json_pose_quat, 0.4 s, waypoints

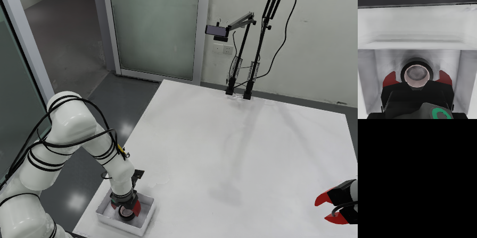R 178 -132 44, -1 0 -100, 1 100 0, 68. Camera -168 -396 805, 70 21 -68, 31 -95 3
{"arm": {"position": [0.178, -0.132, 0.044], "rotation": [0.004, -0.003, -1.000, 0.001], "gripper": 0.068}}

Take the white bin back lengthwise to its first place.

{"arm": {"position": [0.183, -0.079, 0.090], "rotation": [0.003, -0.004, -1.000, 0.001], "gripper": 0.048}}
